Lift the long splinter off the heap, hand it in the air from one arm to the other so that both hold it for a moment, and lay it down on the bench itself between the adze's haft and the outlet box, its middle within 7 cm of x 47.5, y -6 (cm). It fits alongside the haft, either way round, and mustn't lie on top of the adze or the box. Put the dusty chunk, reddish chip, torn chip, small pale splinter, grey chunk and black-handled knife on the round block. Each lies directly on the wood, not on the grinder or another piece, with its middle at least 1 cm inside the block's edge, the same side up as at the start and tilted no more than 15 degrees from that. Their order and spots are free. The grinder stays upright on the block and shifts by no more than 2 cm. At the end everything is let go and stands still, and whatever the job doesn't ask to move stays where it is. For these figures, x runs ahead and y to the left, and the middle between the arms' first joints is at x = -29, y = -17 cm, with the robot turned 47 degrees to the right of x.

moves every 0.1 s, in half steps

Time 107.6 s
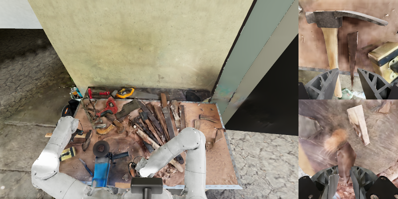C550 R487782317482598511551500586021e554667332 L357763377471595510498510401032e386678295

R500512500
R500508500500500500514e491494499
R500504500498500501514e492490496
R503500503500500500509
R503498503
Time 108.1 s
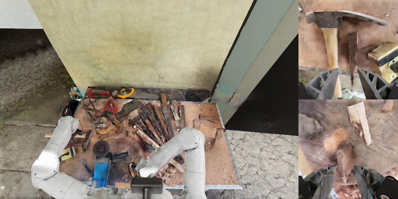C550 R487783317482598510551501586034e553666331 L357763377471595510498510401032e386678295

hold
hold
R501488502500500500516
R500476500500500500516
R498470501500500500508
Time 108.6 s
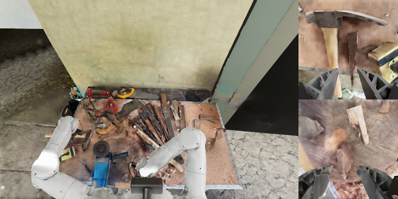C550 R487781317482598510551500586048e554665331 L357763377471595510498510401032e386678295

R498470501
R499468503
R501480502
R499492503
hold
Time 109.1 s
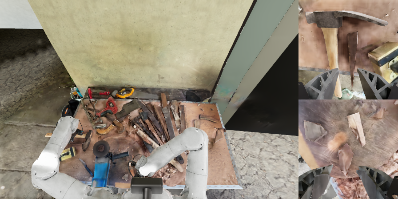C550 R487776318482598510551500586049e557661329 L357763377471595510498510401032e386678295

hold
R514504523502504499500e514500498
R555512577508514498500e551502494
R607524627511526496500e590506485
R648532637510532492500e610512475
R657534609507532489500e602516471
